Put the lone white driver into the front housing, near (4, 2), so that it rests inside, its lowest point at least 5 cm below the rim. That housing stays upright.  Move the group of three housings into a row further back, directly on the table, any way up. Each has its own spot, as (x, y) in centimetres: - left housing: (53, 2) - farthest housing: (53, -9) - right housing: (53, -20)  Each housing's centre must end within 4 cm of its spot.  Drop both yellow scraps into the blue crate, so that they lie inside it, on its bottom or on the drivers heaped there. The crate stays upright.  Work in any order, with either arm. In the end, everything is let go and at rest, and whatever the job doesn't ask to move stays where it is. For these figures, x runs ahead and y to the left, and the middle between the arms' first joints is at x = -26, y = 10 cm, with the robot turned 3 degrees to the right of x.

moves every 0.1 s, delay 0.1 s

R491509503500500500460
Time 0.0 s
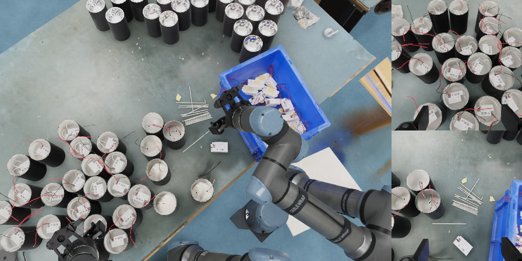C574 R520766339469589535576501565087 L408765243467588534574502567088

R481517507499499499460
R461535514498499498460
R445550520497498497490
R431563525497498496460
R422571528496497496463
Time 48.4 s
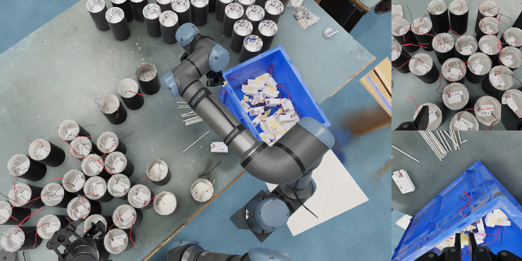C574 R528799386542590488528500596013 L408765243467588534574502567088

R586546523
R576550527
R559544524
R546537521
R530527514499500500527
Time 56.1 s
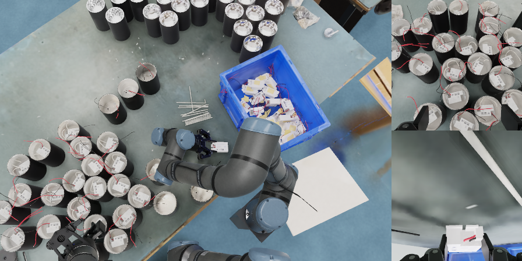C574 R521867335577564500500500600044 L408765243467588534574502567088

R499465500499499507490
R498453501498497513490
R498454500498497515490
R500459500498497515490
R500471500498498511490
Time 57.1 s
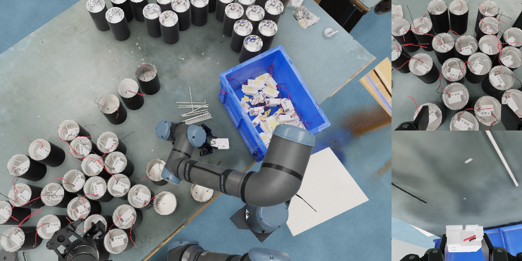C574 R521851336566575501496502600044 L408765243467588534574502567088

hold
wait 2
R499492489500499505490
R498483479499498510490
R495466459498496521490
R493452441496494530490
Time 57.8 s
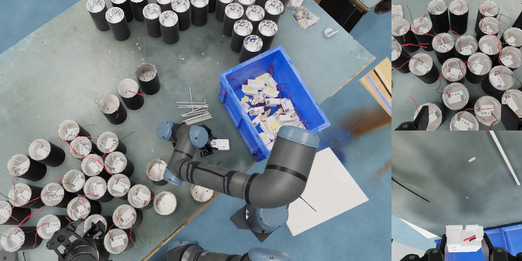C574 R521849334563578501496502600044 L408765243467588534574502567088

R491439426495492538490
R490432416494491543490
R490427411494490545490
R490425408494490546490
R491429413494490544490
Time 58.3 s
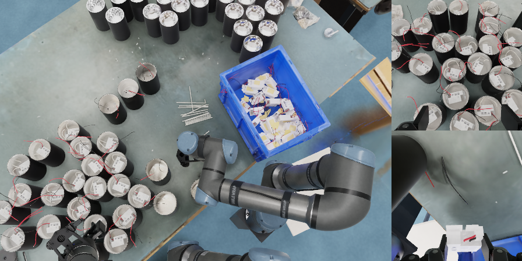C574 R518831312529596501487503599044 L408765243467588534574502567088

R493434419494491541490
R495446434495493533490
R497458448496494526490
R498472466497496517490
R499483479498498510490
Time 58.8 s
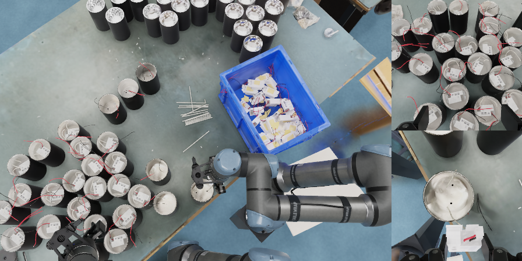C574 R515813290490599497478500597044 L408765243467588534574502567088

R500491489499499505490
R500496494
R500499497
hold
hold
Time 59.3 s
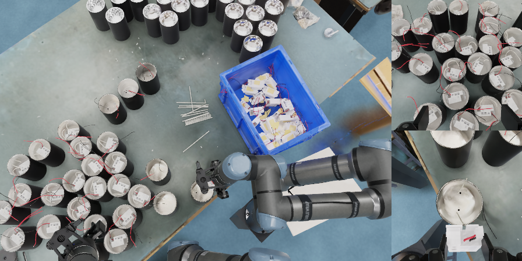C574 R515810286483599496476500597044 L408765243467588534574502567088

hold
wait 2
R488501497
R476502493
R465509489
R457515487
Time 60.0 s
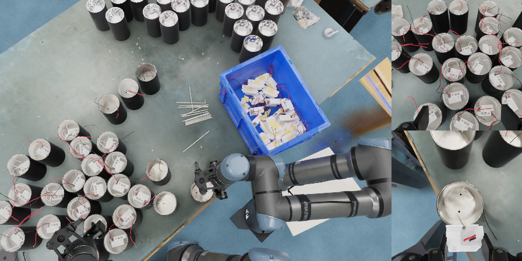C574 R513810285484599496476500597044 L408765243467588534574502567088

R465527489
R475539492
R485548495
R492552497
R496548499
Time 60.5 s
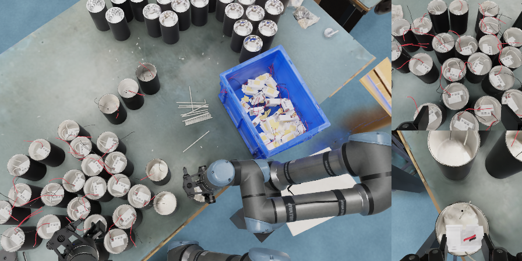C574 R503819282484599496476500597044 L408765243467588534574502567088

R498542500
R499535500
R500530500
R500527500
R500525500
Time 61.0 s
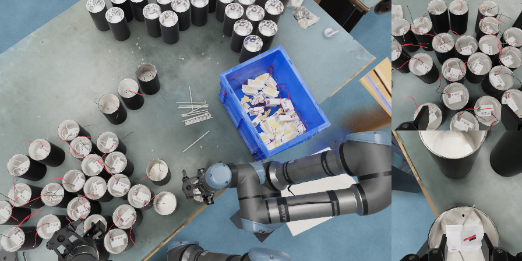C574 R503831282484599496476500597044 L408765243467588534574502567088

R500518500
R500512500
R500507500
R500503500
hold
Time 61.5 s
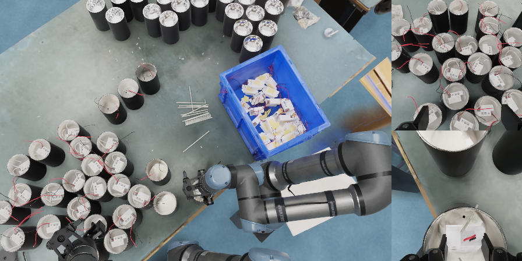C574 R503836282484599496476500597044 L408765243467588534574502567088

hold
hold
R500500500500500500514
R500500500500500500508
R500500500500500500508
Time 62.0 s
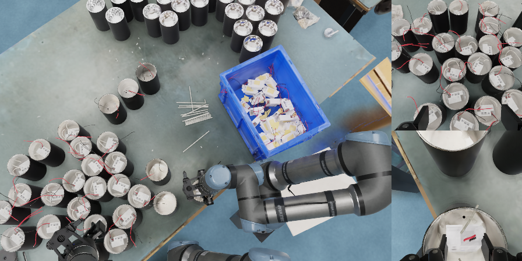C574 R503836282483599496476500597044 L408765243467588534574502567088

R500500500500500500508
R500487500500500500508
R500475500
R508456502
R515441504
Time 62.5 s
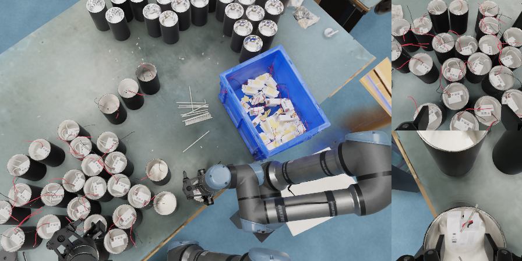C574 R503834282484599496476500597052 L408765243467588534574502567088

R527431507500500501535
R536424509500500501535
R536432509500500501535
R532442508500500501535
R523460505500500500527
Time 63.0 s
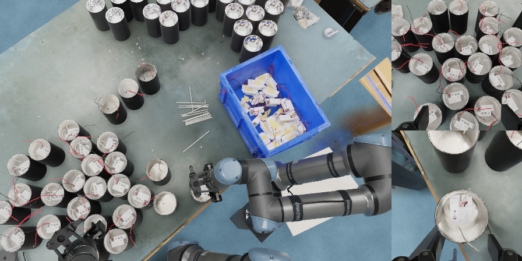C574 R510815284483599496476500597066 L408765243467588534574502567088

R515475503500500500514
R508486502
R504492501
R502496500
R501497500
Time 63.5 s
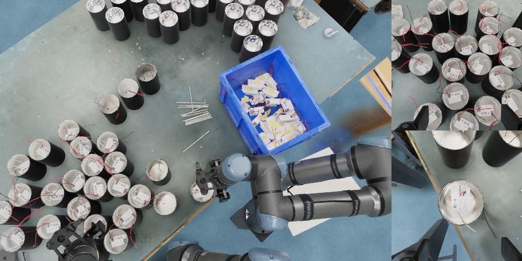C574 R515808285484599496476500597087 L408765243467588534574502567088

R501498500
hold
hold
hold
hold
